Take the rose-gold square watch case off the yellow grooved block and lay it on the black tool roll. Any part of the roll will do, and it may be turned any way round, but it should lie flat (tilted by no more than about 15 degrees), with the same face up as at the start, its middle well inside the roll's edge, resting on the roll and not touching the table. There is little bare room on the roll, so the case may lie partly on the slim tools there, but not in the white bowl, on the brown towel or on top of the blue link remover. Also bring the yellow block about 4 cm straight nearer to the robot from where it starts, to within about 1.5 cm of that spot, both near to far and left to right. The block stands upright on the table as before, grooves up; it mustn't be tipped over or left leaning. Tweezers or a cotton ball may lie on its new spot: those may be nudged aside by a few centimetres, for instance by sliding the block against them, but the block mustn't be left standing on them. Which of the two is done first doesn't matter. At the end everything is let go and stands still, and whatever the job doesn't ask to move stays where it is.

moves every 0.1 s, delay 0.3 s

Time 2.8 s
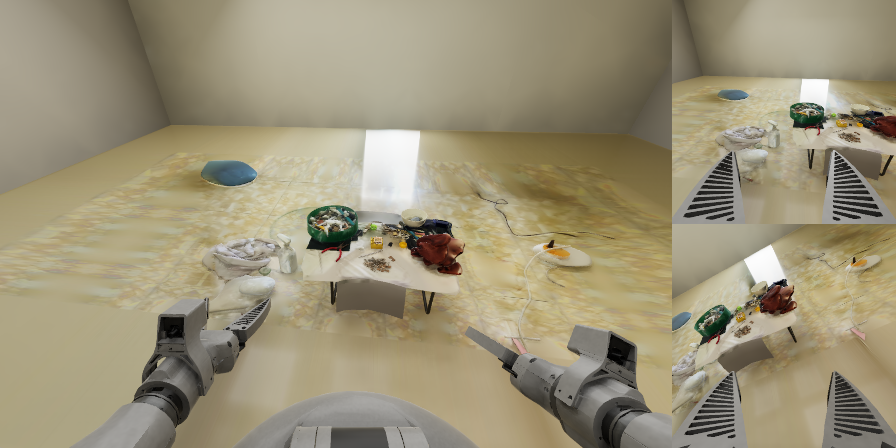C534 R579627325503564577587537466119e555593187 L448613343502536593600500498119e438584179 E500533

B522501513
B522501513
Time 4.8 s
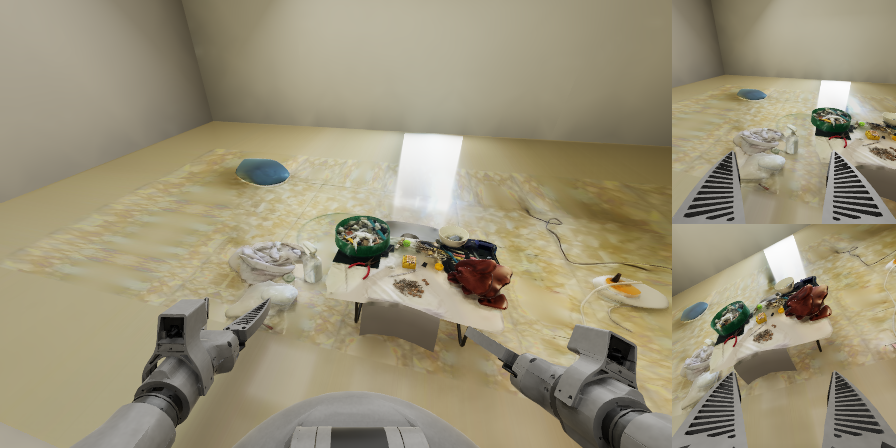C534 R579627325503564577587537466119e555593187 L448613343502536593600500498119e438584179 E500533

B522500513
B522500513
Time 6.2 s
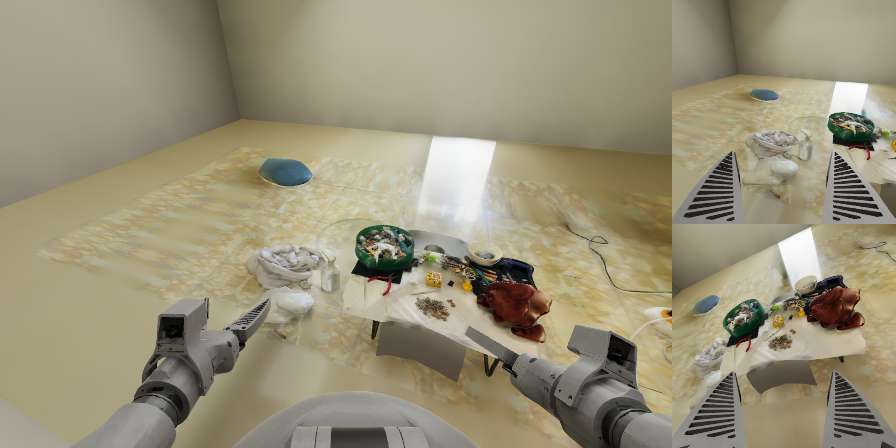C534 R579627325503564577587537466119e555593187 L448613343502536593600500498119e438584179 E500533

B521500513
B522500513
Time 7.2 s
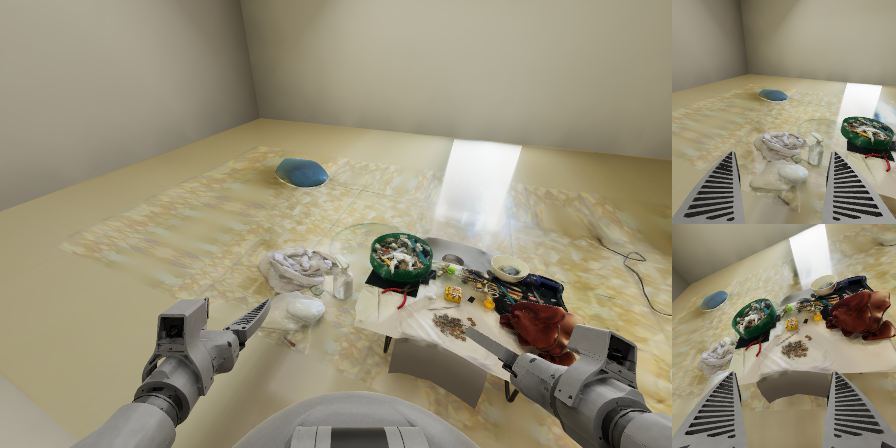C534 R579627325503564577587537466119e555593187 L448613343502536593600500498119e438584179 E500533

B522501513
B522501513
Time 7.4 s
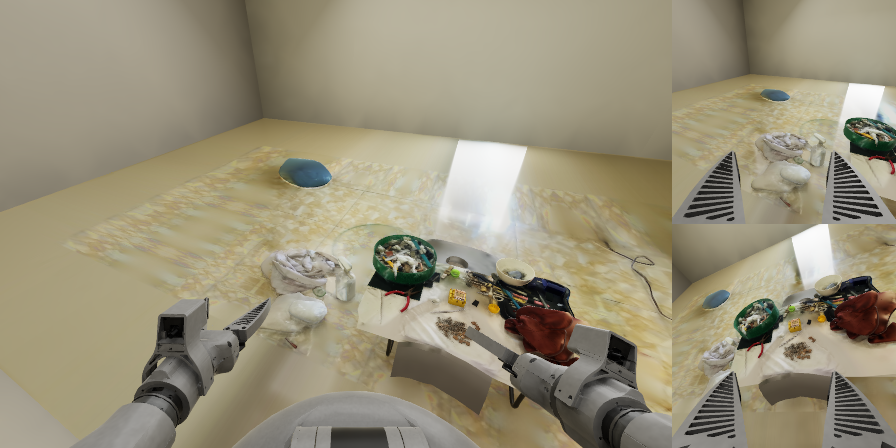C534 R579627325503564577587537466119e555593187 L448613343502536593600500498119e438584179 E500533

B522501513
B522500513
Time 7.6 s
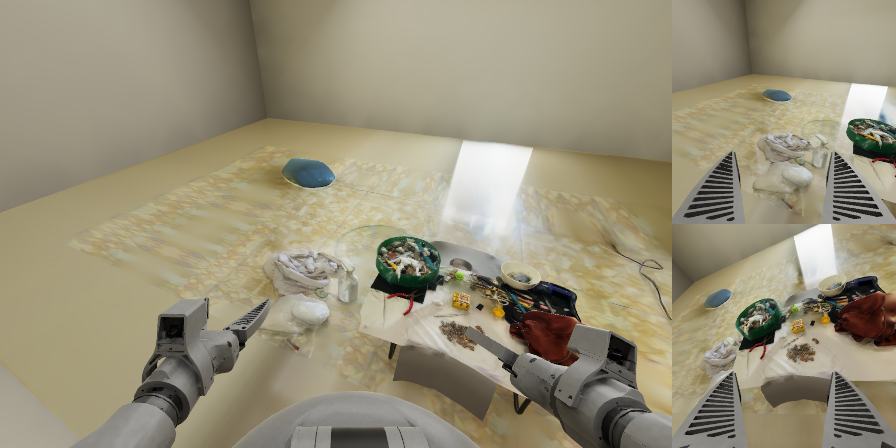C534 R579627325503564577587537466119e555593187 L448613343502536593600500498119e438584179 E500533

B522500513
B522500513
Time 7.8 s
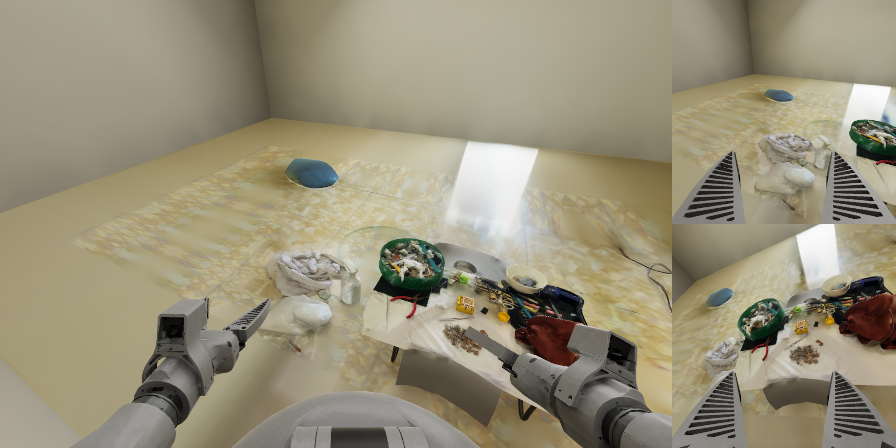C534 R579627325503564577587537466119e555593187 L448613343502536593600500498119e438584179 E500533

B522500513
B522500514
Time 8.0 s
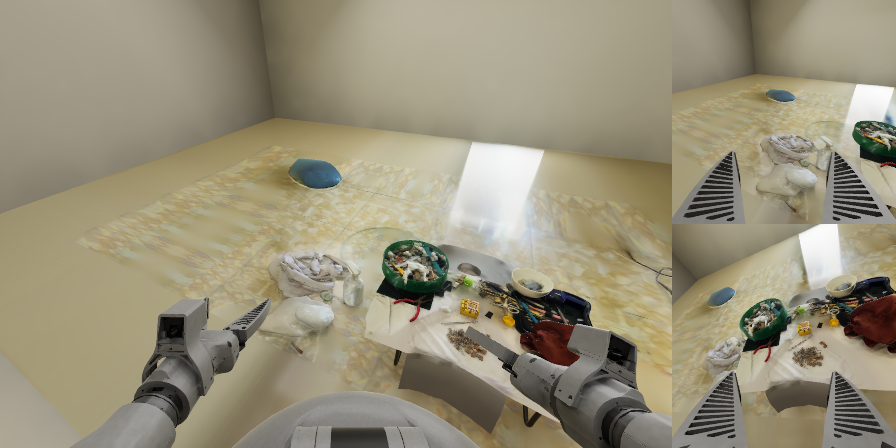C534 R579627325503564577587537466119e555593187 L448613343502536593600500498119e438584179 E500533

B522500513
B522500513
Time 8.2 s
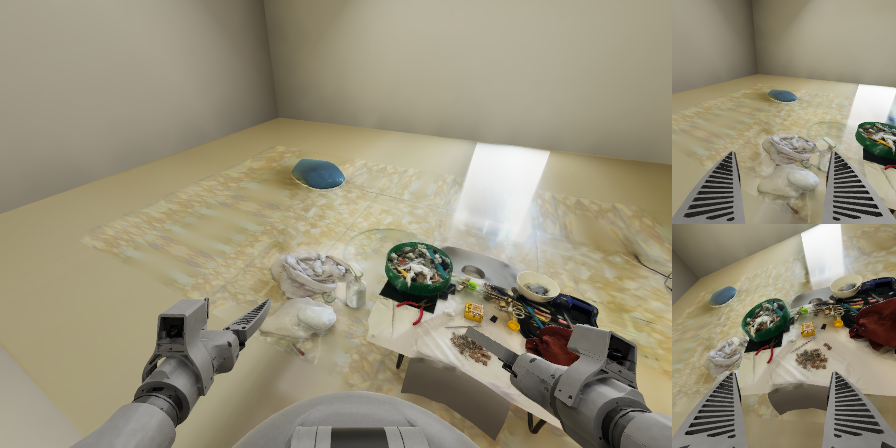C534 R579627325503564577587537466119e555593187 L448613343502536593600500498119e438584179 E500533

B522500513
B522500513
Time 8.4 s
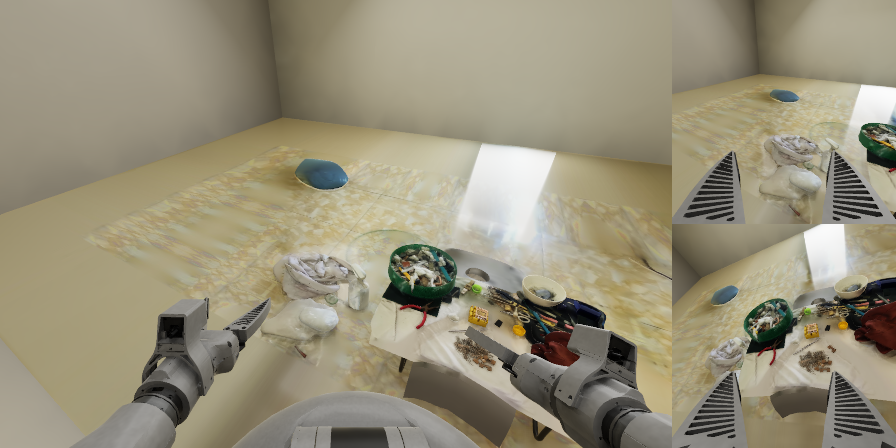C534 R579627325503564577587537466119e555593187 L448613343502536593600500498119e438584179 E500533

B522500513
B517500509
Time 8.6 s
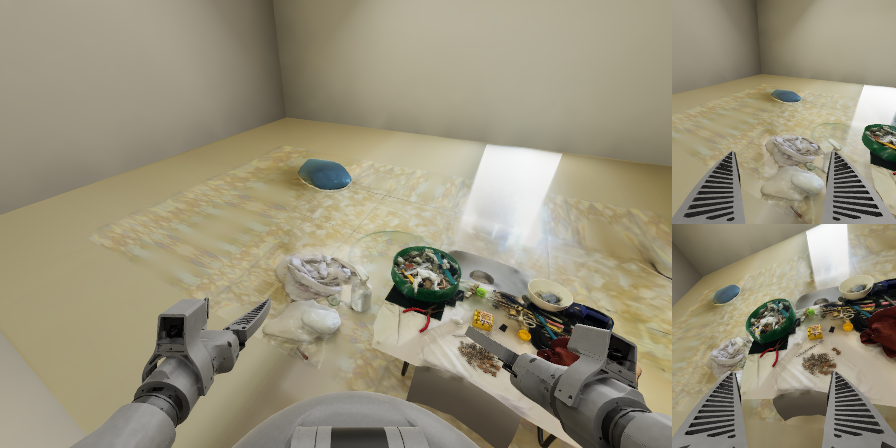C534 R579627325503564577587537466119e555593187 L448613343502536593600500498119e438584179 E500533

B512500506
B507500503
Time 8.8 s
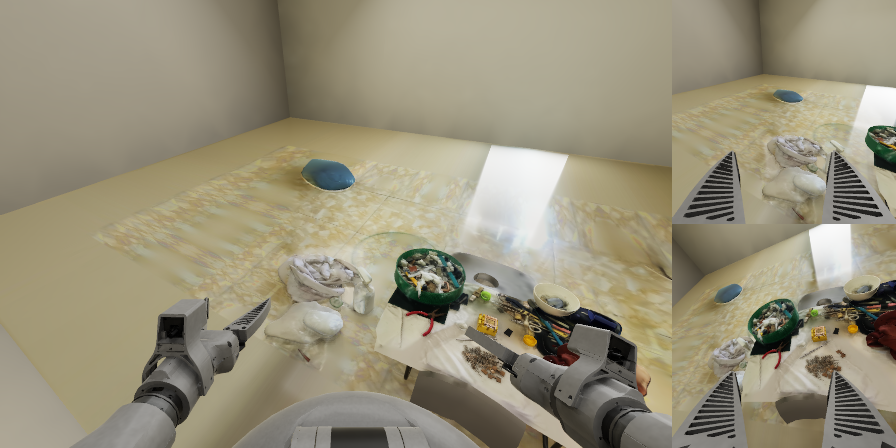C534 R579627325503564577587537466119e555593187 L448613343502536593600500498119e438584179 E500533

hold
hold
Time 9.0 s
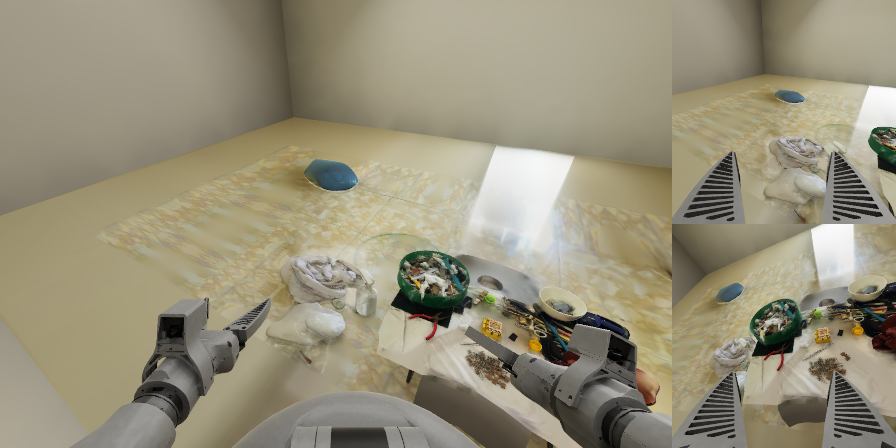C534 R579627325503564577587537466119e555593187 L448613343502536593600500498119e438584179 E500533

hold
hold
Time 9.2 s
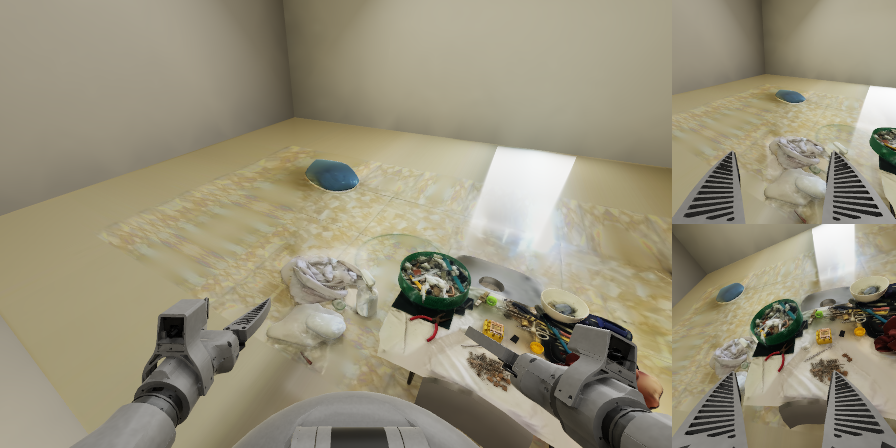C534 R579627325503564577587537466119e555593187 L448613343502536593600500498119e438584179 E500533

R502502502
R504504505498500500500
R508508512496500499500e526520525
R512510518495501498500e537523532
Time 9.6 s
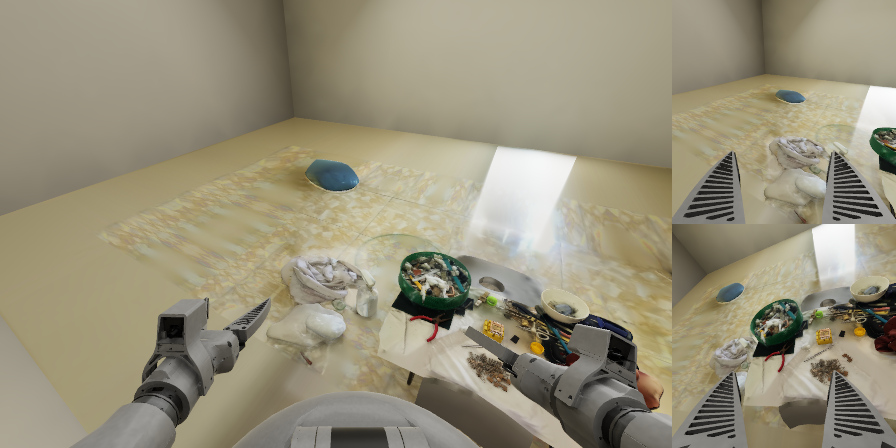C534 R579628325503564577586537466119e556594188 L448613343502536593600500498119e438584179 E500533

R520514525493501497500
R522516531491501497500
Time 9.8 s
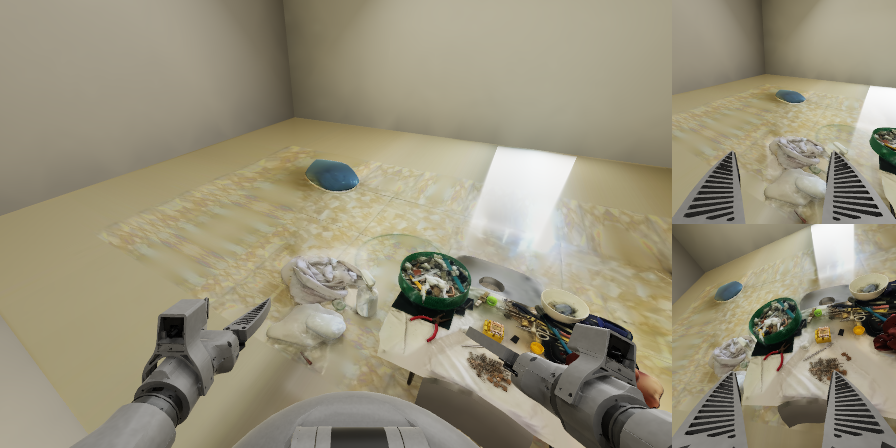C534 R580629325502566575586537465119e558596191 L448613343502536593600500498119e438584179 E500533

R527517538490501496490e687430528
R532523537487501495490e694396547
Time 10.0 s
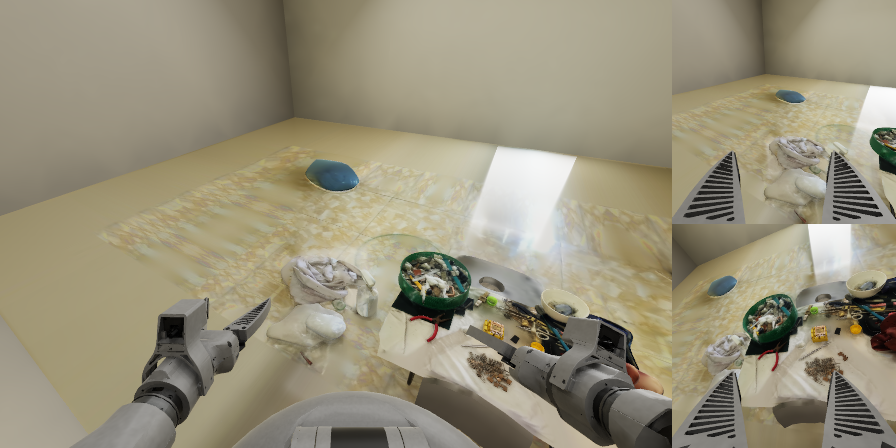C534 R583633329504571571586534462119e568601199 L448613343502536593600500498119e438584179 E500533

R537535539482502494485e665392576
R546542546479503493491e629399601
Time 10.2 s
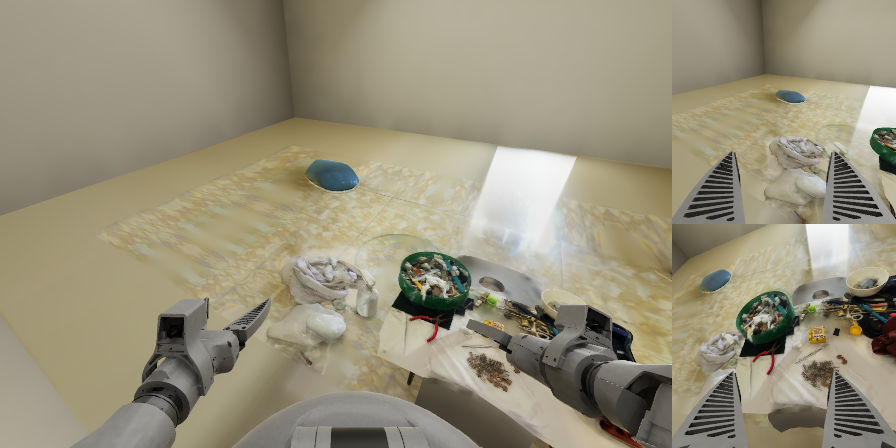C534 R586634336504572569586533461114e585599203 L448613343502536593600500498119e438584179 E500533

R557543553478505491485e596408615
R568536559480506489491e561427617
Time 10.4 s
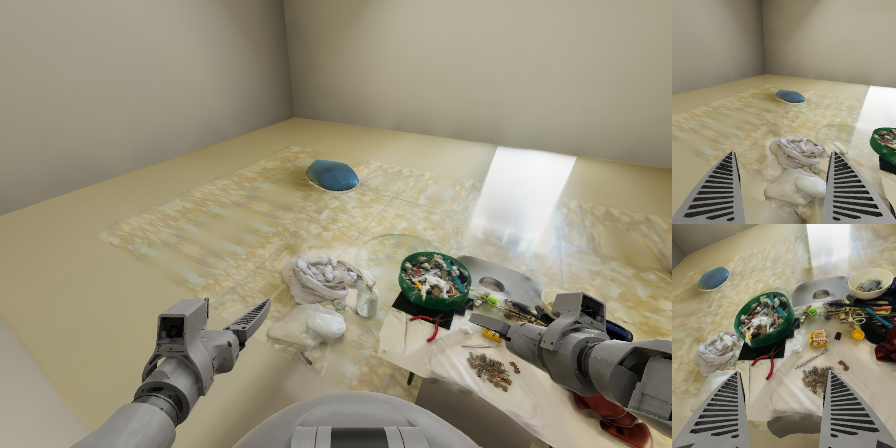C534 R587636339503574567586532461106e601593205 L448613343502536593600500498119e438584179 E500533

R577524564484507487486e529456605
R576510568488507488491e509473592
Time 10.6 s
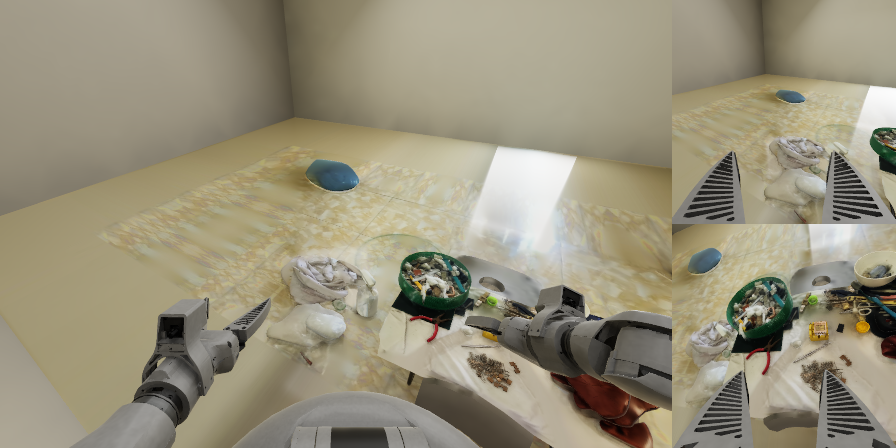C534 R587644342500582558587528459096e618582217 L448613343502536593600500498119e438584179 E500533

R562508563490506492487e497484582
R554509560490505493493e490490578
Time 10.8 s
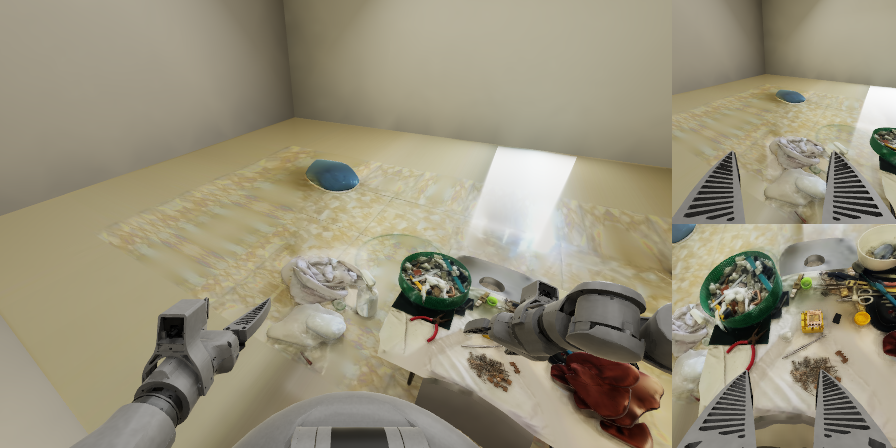C534 R595656349506590544587517454084e628573236 L448613343502536593600500498119e438584179 E500533

R545508556491504494494e485494571
R533507551493503496500e480498564
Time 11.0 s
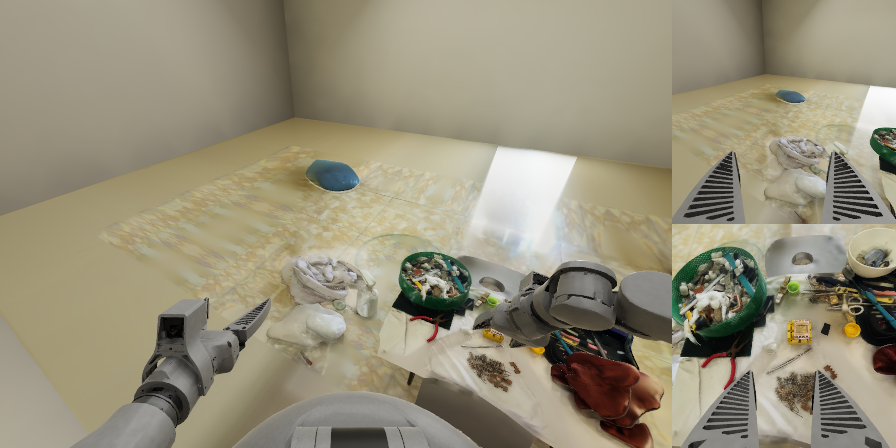C534 R600660353509592539587512452076e629570245 L448613343502536593600500498119e438584179 E500533

R520502543497502497500e483499546
R506498532
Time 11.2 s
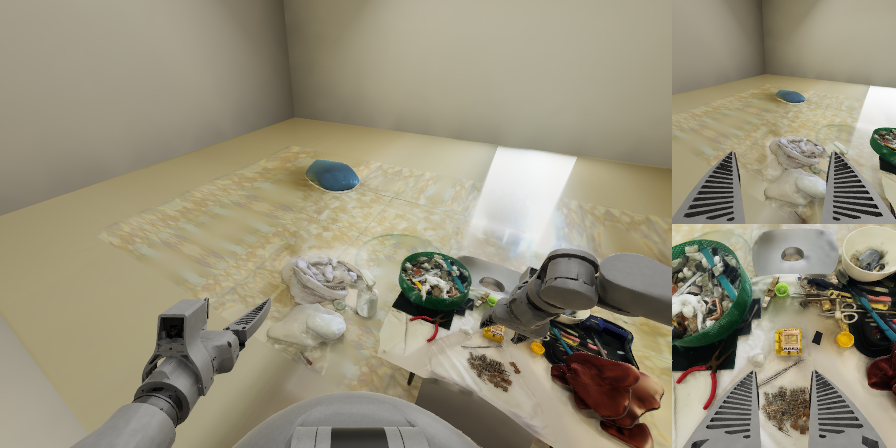C534 R608665358513594531586505449070e627570255 L448613343502536593600500498119e438584179 E500533

R500503514
R500506503
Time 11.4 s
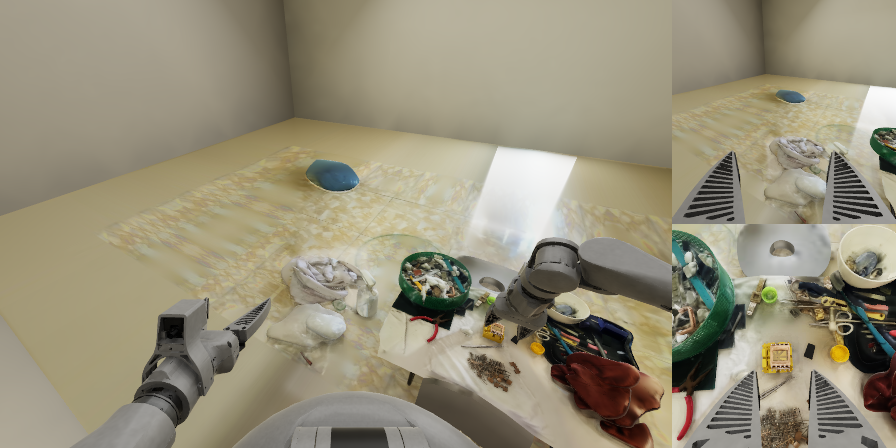C534 R614669365516595525585500447069e624570265 L448613343502536593600500498119e438584179 E500533

R500503501
hold
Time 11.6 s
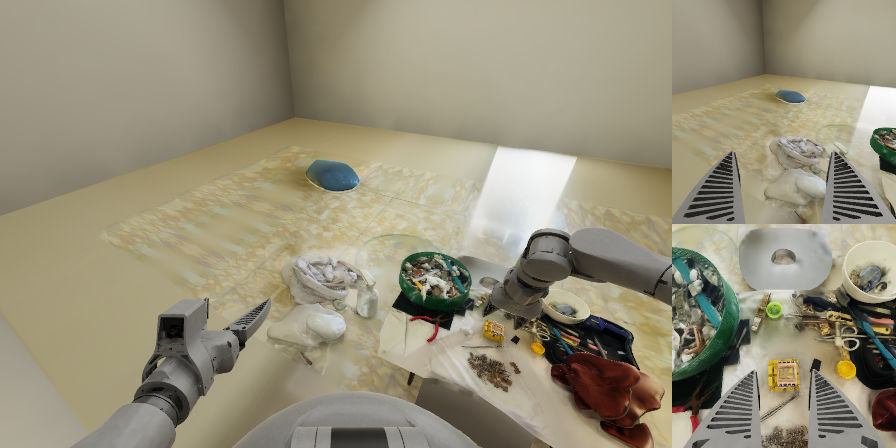C534 R615669370517595527585500447069e622570270 L448613343502536593600500498119e438584179 E500533

hold
hold
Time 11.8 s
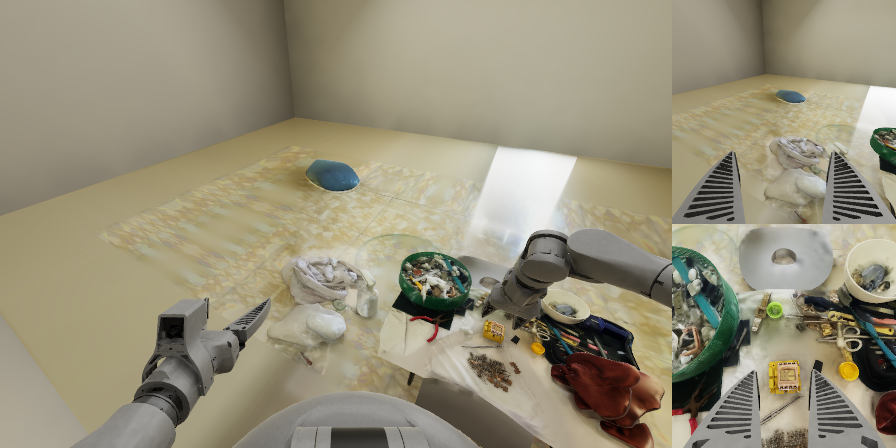C534 R615670371516595527585500447069e622571270 L448613343502536593600500498119e438584179 E500533

R500503500499498500500
R500505501499497500500
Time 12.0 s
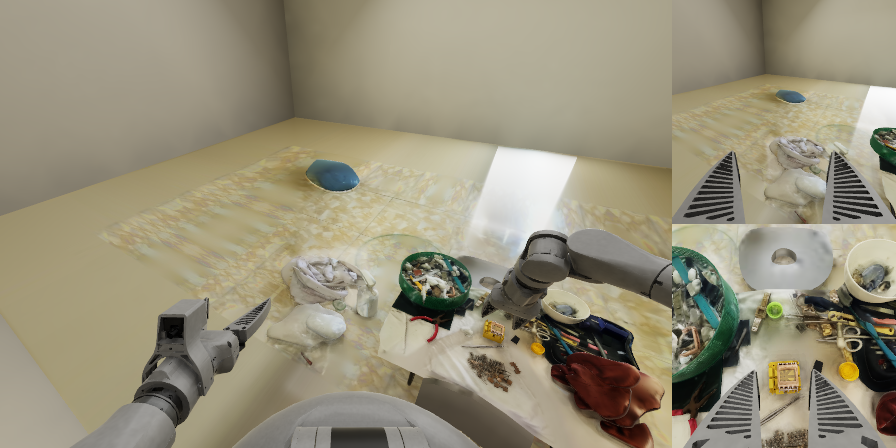C534 R615670371517595527585500447069e622571270 L448613343502536593600500498119e438584179 E500533

R500511501500496500500
R500516500500495500500
R500518498500497500500
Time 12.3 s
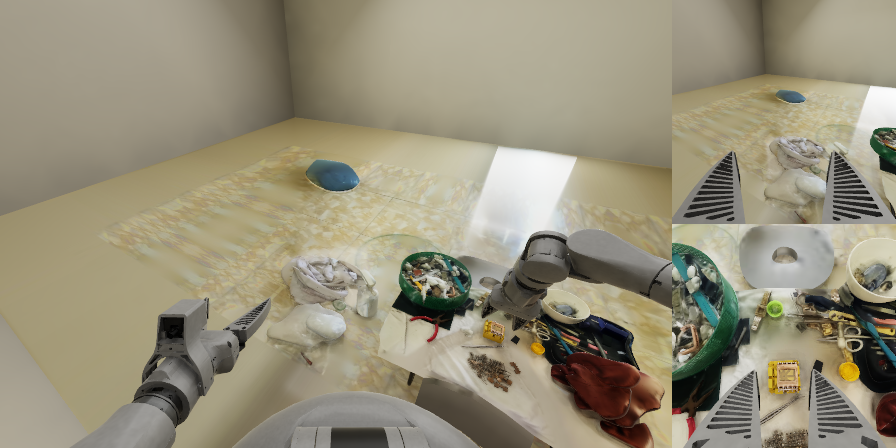C534 R615671371516595526585500448069e622571270 L448613343502536593600500498119e438584179 E500533

R499518498e498501502
R499516498499500500495e499500503
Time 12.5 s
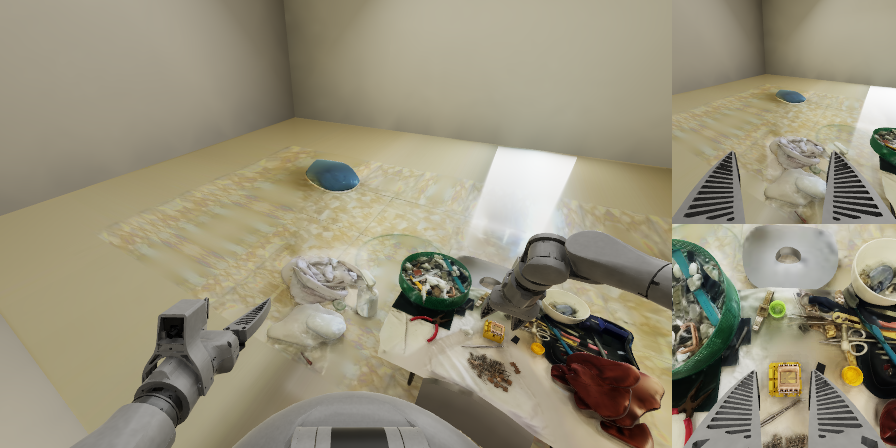C534 R615673372515595527587500451069e621572271 L448613343502536593600500498119e438584179 E500533

R502507505501501500495
R501503506501501500495
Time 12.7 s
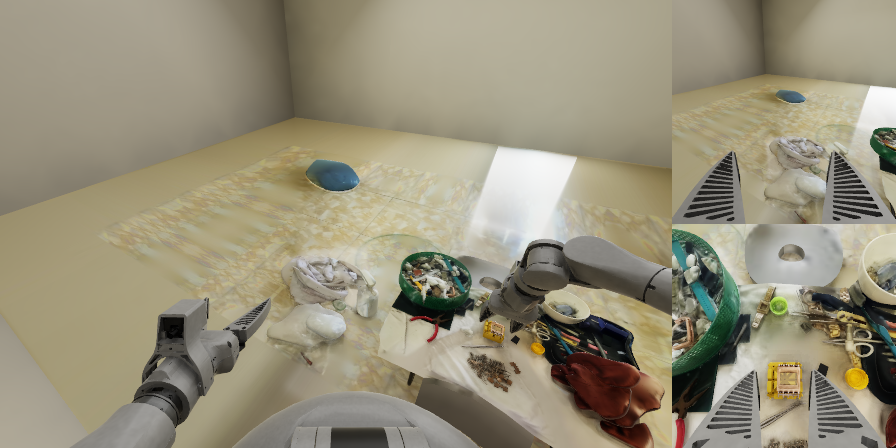C534 R615677370515595527588500453069e621572271 L448613343502536593600500498119e438584179 E500533

R501504502
R500502501500500500495
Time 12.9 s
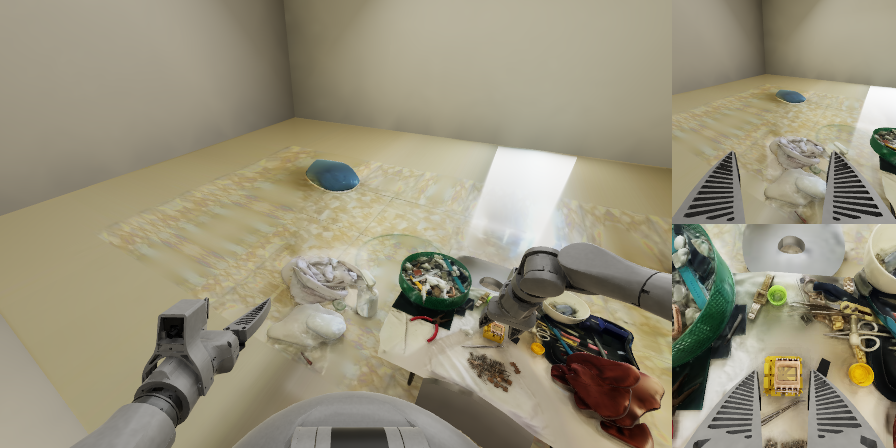C534 R615680370515595526588500453065e620572271 L448613343502536593600500498119e438584179 E500533

R500500501501500500495
R500500500501500500495
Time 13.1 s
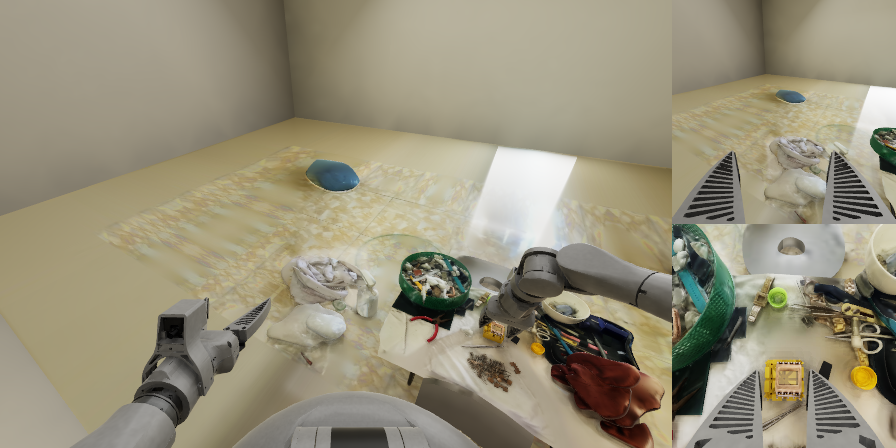C534 R615681371515595527588500452062e620573272 L448613343502536593600500498119e438584179 E500533

R502500500500500500495
R502500500500500500495
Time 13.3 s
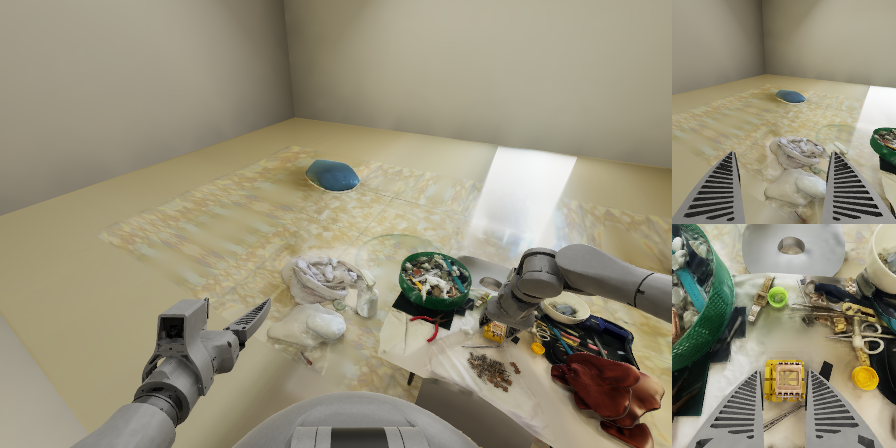C534 R615681371515595527588500452058e620573272 L448613343502536593600500498119e438584179 E500533

R502500500500500500495
R501500500500500500495
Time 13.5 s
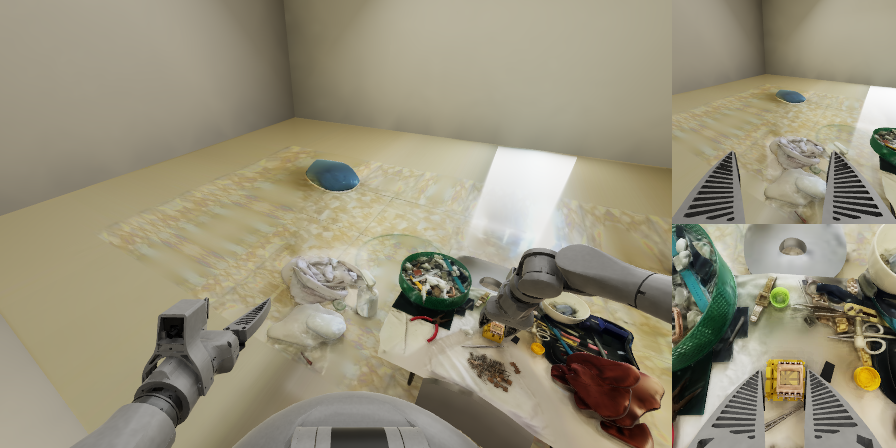C534 R615681371514595527588500453054e620573271 L448613343502536593600500498119e438584179 E500533

R501500500500500499495
R501500500500500499495
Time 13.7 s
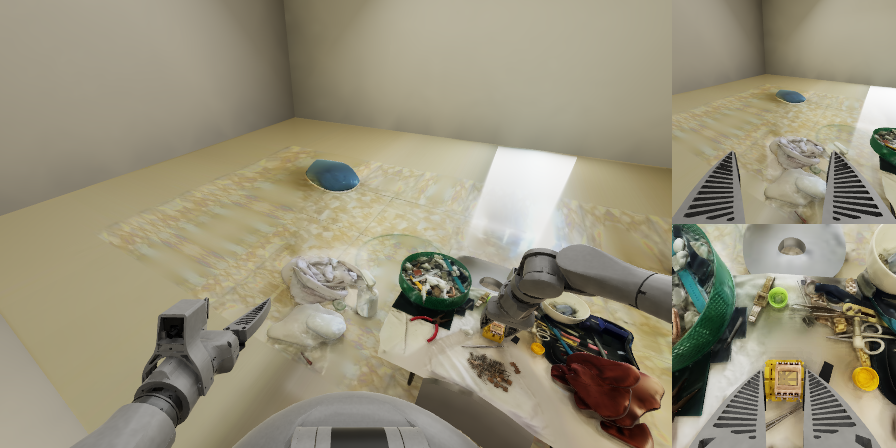C534 R615681371514595527588500453052e620573271 L448613343502536593600500498119e438584179 E500533

R501500499500500500509
hold
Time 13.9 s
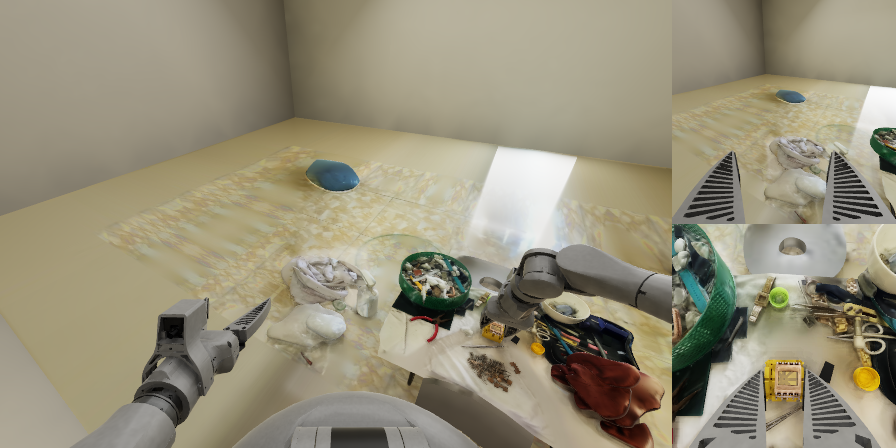C534 R615681371514595527588500453051e620573271 L448613343502536593600500498119e438584179 E500533

hold
hold
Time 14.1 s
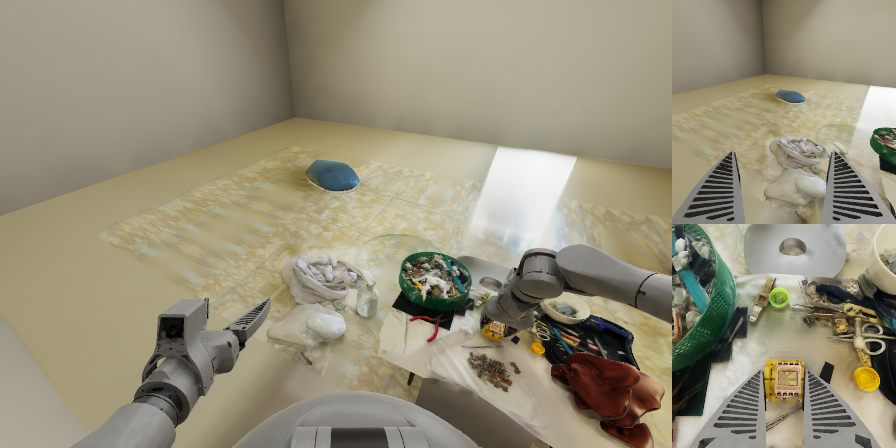C534 R615681371514595527588500453051e620573271 L448613343502536593600500498119e438584179 E500533

hold
R500501498
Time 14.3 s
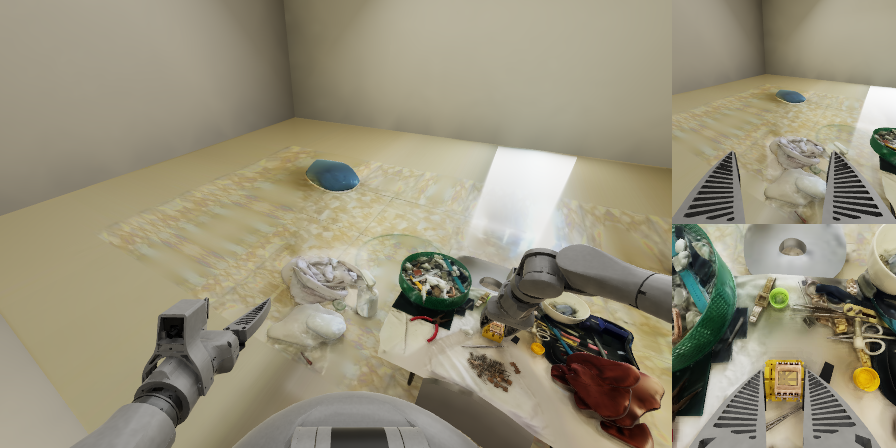C534 R615681371514595528588500453051e620573271 L448613343502536593600500498119e438584179 E500533

R498501497
R496500493
R495500489
R494500486
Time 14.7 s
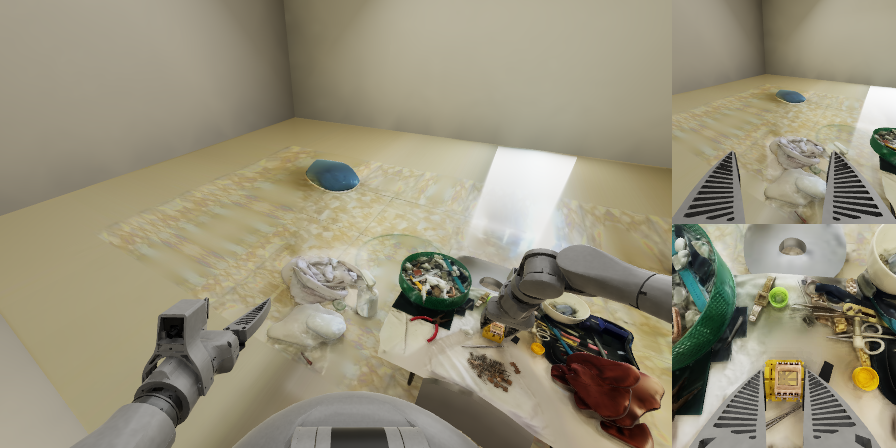C534 R615681371514595528588500453051e620573271 L448613343502536593600500498119e438584179 E500533

R494501485
R495501487
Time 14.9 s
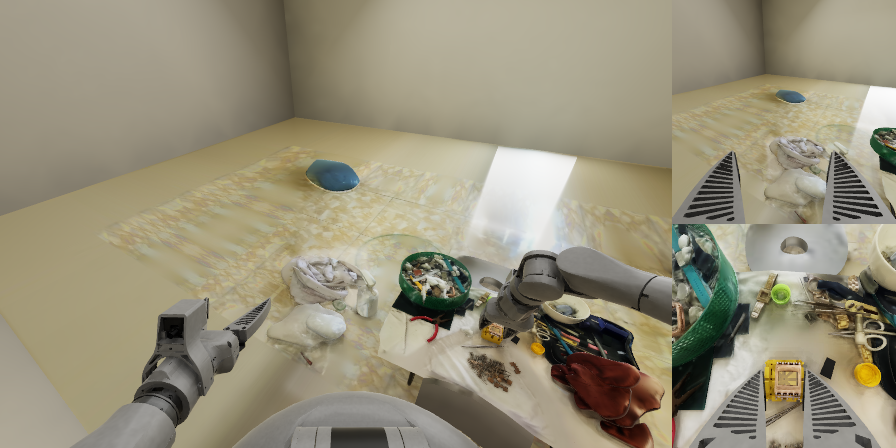C534 R613681369514595528588501453051e621572270 L448613343502536593600500498119e438584179 E500533

R496501488
R497500491
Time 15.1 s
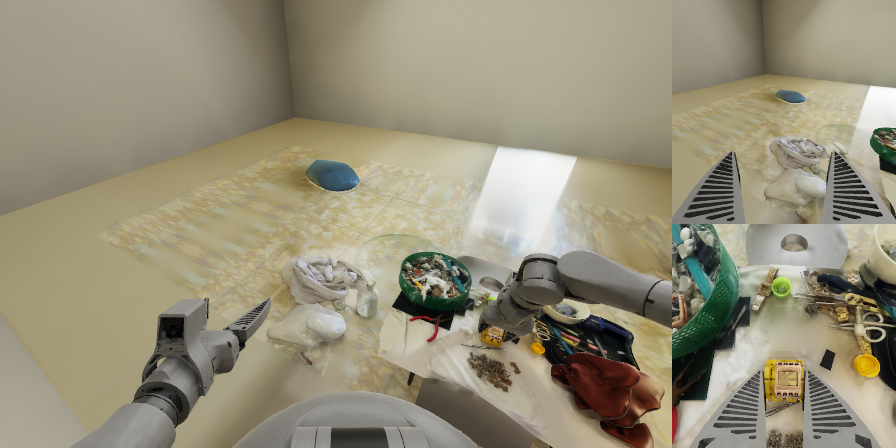C534 R612681367514595528588501453052e622572268 L448613343502536593600500498119e438584179 E500533

R499500494e504494500
R501500497e502494502
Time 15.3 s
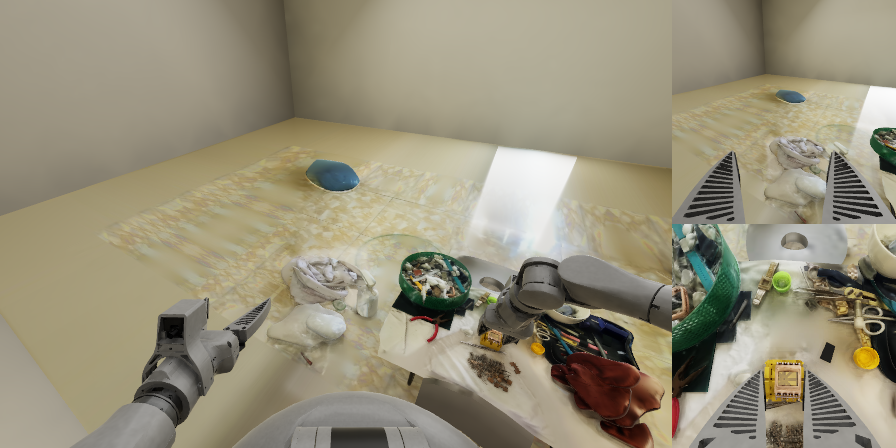C534 R611681365514595528588501453052e623572266 L448613343502536593600500498119e438584179 E500533

hold
hold
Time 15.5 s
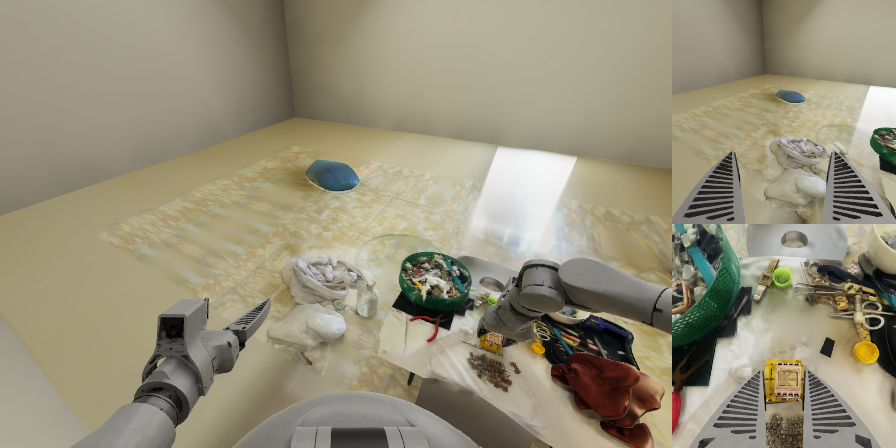C534 R610681363514595528588501453052e624571265 L448613343502536593600500498119e438584179 E500533

hold
hold
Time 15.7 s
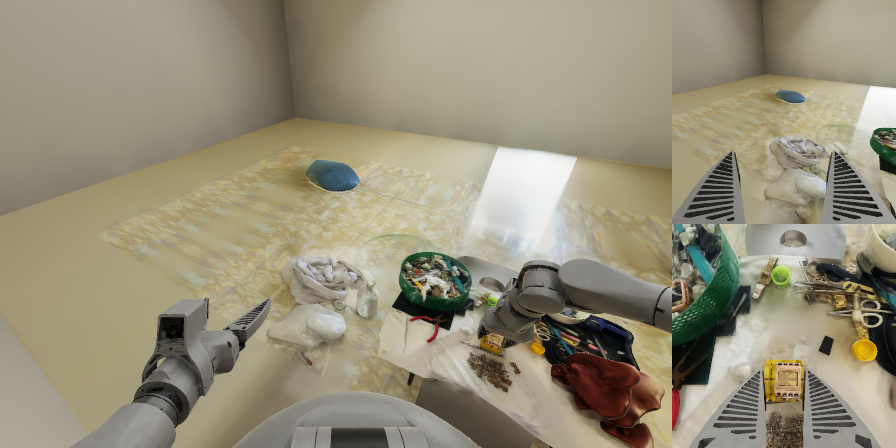C534 R610681363514595528588500453052e624570265 L448613343502536593600500498119e438584179 E500533

R500499500500501500514
R500499500500501500511
R501495500500500499507
R501491501
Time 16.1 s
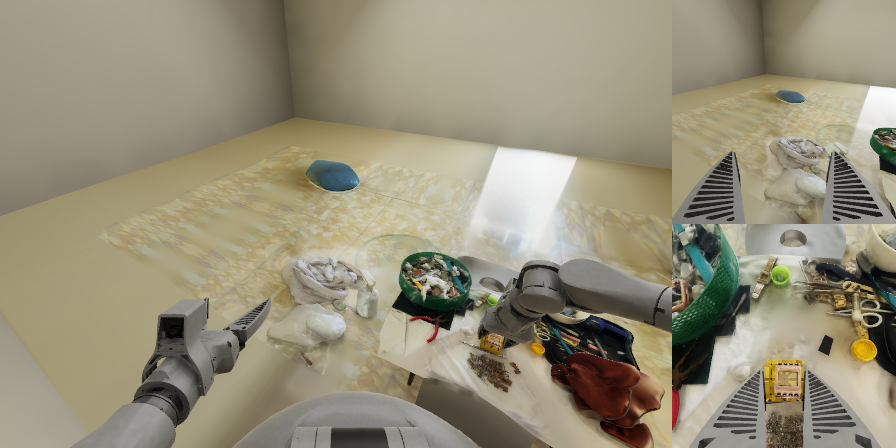C534 R610681363514595527588500453054e624570265 L448613343502536593600500498119e438584179 E500533

R501489501
R502488502
